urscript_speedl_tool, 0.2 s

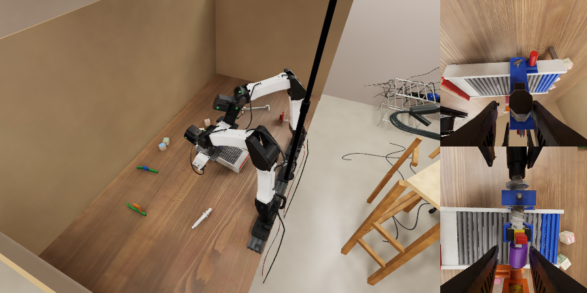R 7 886 926, -35 92 -18, -85 -23 47, 36. L -45 899 831, 9 83 55, -84 -23 49, 36. Camera 1046, 0 72 70, 100 0 0

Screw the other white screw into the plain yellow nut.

speedl(in_tool([0.104, -0.013, -0.094, 0.05, 0.15, 0.11]), a=5) # right
rq_move(154) # right
speedl(in_tool([0.095, 0.006, -0.092, 0.14, 0.29, 0.44]), a=5) # left
rq_move(151) # left
